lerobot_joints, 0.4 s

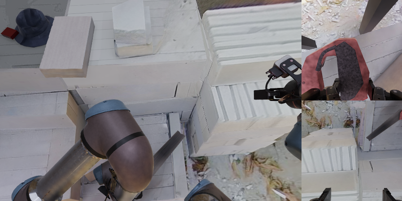R joints 44 -126 110 -95 -71 -41, 378 -385 926, 47 -2 -88, 2 100 -1, 88. L joints 31 -36 140 -190 -93 -42, 276 82 272, -6 2 -100, 29 96 0, 50. Camera 69 1 1480, 47 -3 -88, -4 -100 2
{"right_j1.pos": 44.3, "right_j2.pos": -125.6, "right_j3.pos": 109.5, "right_j4.pos": -95.0, "right_j5.pos": -71.2, "right_j6.pos": -40.8, "right_grip.pos": 100, "left_j1.pos": 30.6, "left_j2.pos": -36.3, "left_j3.pos": 139.8, "left_j4.pos": -190.2, "left_j5.pos": -92.8, "left_j6.pos": -41.9, "left_grip.pos": 57}

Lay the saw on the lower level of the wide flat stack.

{"right_j1.pos": 44.3, "right_j2.pos": -125.6, "right_j3.pos": 109.5, "right_j4.pos": -95.0, "right_j5.pos": -71.2, "right_j6.pos": -40.8, "right_grip.pos": 100, "left_j1.pos": 37.8, "left_j2.pos": -62.8, "left_j3.pos": 149.3, "left_j4.pos": -173.1, "left_j5.pos": -92.4, "left_j6.pos": -34.9, "left_grip.pos": 12}
